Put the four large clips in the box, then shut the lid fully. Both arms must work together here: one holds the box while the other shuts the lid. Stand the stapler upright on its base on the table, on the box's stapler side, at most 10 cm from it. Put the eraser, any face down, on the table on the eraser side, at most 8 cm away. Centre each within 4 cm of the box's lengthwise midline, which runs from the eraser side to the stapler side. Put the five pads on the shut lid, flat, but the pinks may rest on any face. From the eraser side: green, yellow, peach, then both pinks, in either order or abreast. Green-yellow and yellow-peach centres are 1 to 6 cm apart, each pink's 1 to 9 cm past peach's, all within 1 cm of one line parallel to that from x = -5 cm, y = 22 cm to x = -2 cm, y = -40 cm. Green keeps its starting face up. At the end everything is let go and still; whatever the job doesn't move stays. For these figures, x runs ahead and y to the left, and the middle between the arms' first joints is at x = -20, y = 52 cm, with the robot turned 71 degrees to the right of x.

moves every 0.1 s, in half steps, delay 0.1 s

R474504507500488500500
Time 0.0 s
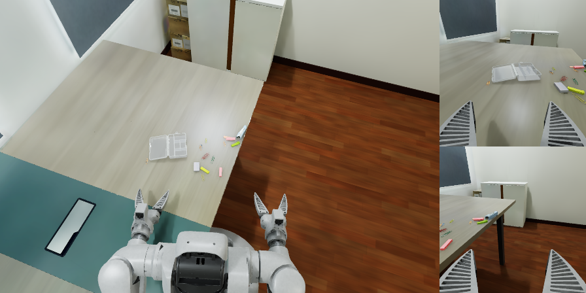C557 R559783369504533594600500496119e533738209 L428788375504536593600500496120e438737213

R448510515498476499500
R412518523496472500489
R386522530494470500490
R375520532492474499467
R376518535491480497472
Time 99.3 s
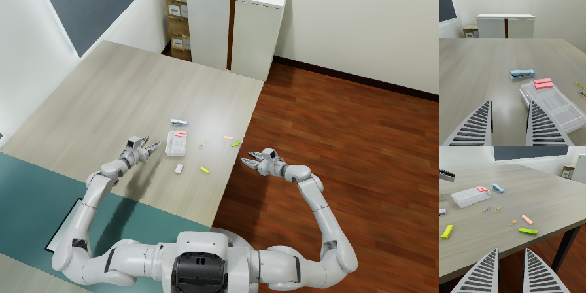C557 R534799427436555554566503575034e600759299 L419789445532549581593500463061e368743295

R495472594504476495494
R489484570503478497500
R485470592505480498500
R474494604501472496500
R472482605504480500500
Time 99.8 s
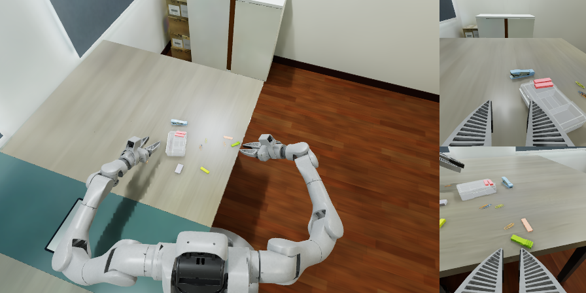C557 R532801445428559538548502588026e591754324 L419789445532549581593500463061e368743295

R472474592506490502500e423454604
R479480550
R492482521
R499496504
hold
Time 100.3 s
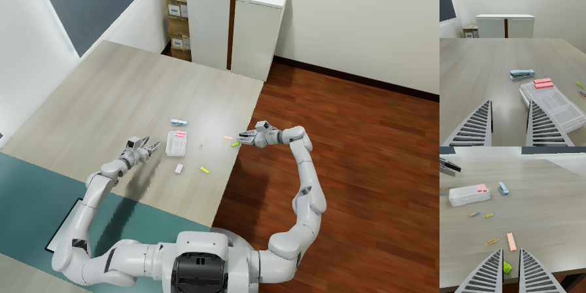C557 R529798456426557536545501589026e579748341 L419789445532549581593500463061e368743294

hold
hold
R480508508
R460516517
R443520526
R435522531
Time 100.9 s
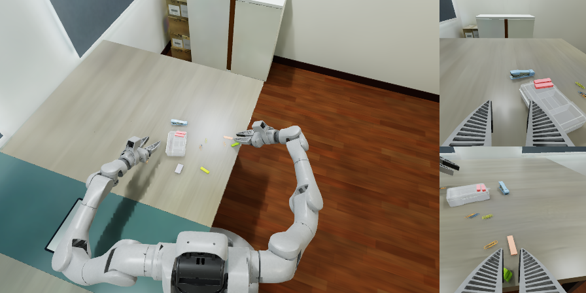C557 R522801459426557536544500590026e575748344 L419789445532549581593500463061e368743294

R448522525
R461522518
R481520510
R492516504
R501508503501500498495
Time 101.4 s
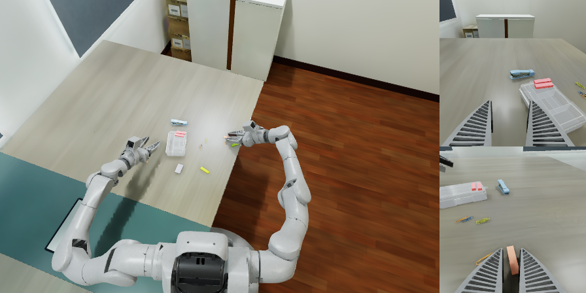C557 R514806463426557536544500590026e566747348 L419789445532549581593500463061e368743294

R502506501501500498495
R503506499498500499493
R503506499498500499493
R503506499500500500493
R501506498500500500493
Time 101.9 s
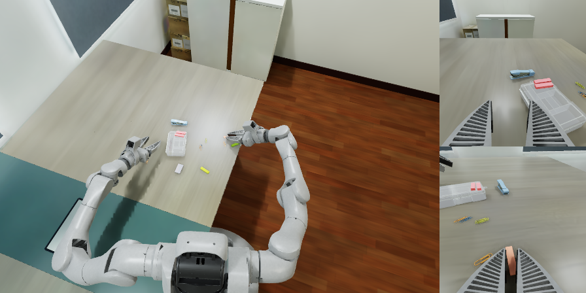C557 R514806463426557536544500590014e565747348 L419789445532549581593500463061e368743294

R501506498498500499494
R503506499498502499495
R504504500500502500495e510500497
R504506500500500500495
R506504500499500497495
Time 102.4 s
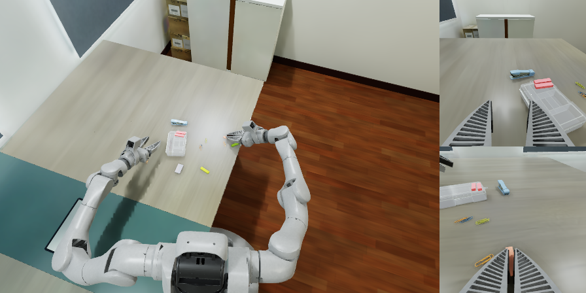C557 R514806463426556536543499590008e566747348 L419789445532549581593500463061e368743294

R506504500498502499495
R504502500498502499507
R504500500
R504500500
R504500501
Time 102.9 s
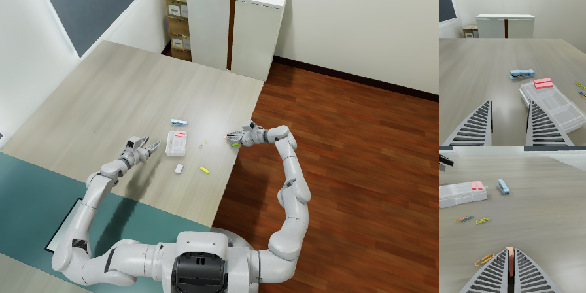C557 R514806463426557536544500590008e566747348 L419789445532549581593500463061e368743294

R504500501
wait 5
R502490501
R502480501
R463462497
R424448493
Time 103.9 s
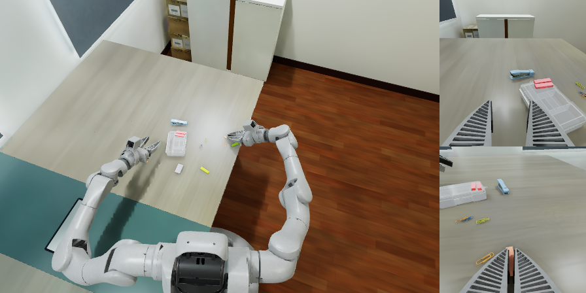C557 R513803463427558536545500589008e567748347 L419789445532549581593500463061e368743294

R385450481
R368456476
R354460473
R350462474
R348464473
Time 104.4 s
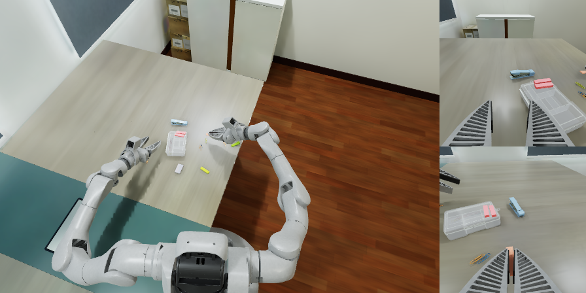C557 R483794459428558537546500589008e563751346 L419789445532549581593500463061e368743294

R346468472
R352472473
R358472475
R386482479
R415494483
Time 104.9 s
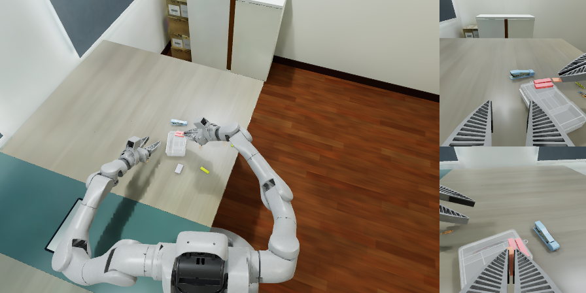C557 R451790454427558536545501589008e549751348 L419789445532549581593500463061e368743294

R456506492
R481512495
R492516499
R490520498
R490520498
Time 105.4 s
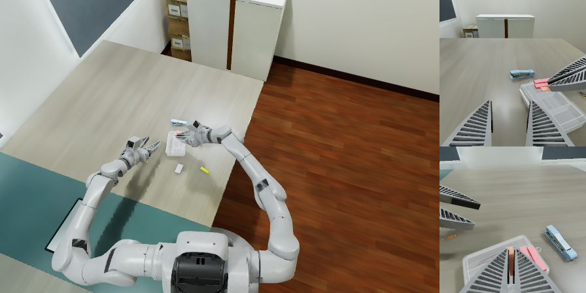C557 R447795453427558536545501589008e544752347 L419789445532549581593500463061e368743294

R490518498
R490508498502498501514
R490498498502498501511
R490494498502498501506
R492494499
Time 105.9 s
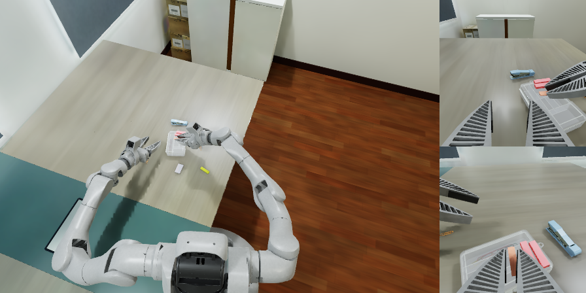C557 R446798453427558536545501589017e543753347 L419789445532549581593500463061e368743294

R492494499
R494494498
R496494499
R498496499
Re493504497
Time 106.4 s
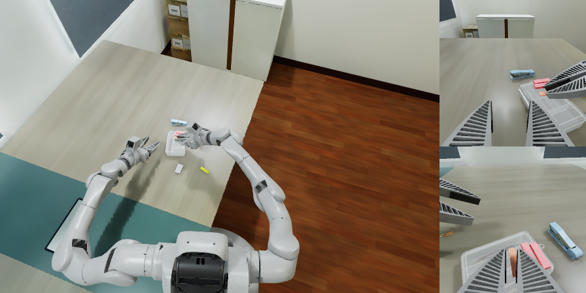C557 R446798453427558536544500590017e543753347 L419789445532549581593500463061e368743294

Re493504497
R495500496
hold
hold
R500488500 L522504482
R500476500 L542506467500502500500
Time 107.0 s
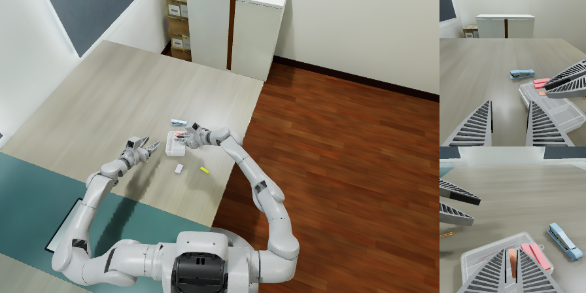C557 R446797452426558536544500590017e544754346 L420789444532548582593501463061e368744293

R516460491502504501500 L570516443498508499506
R533452480501510503500 L589520428498510499506
R560478465501518503500 L598524421498514499500
R574500451501524503500 L598524419496516499500
R566514448499518502500 L596522420497514501500
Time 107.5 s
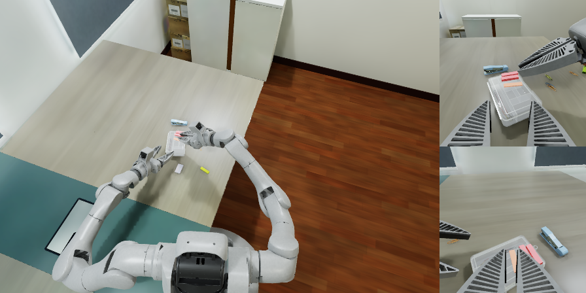C557 R455787447430555546554499584017e550759341 L441792428540548578589500454066e369747286

R552516451498510499500 L598522421497514501500e511520476
R532508476 L598522421497516501500e512522479
R513506494 L595520422497514501500
R506502502 L589520427497512501500
R505500504 L585518431498510499500
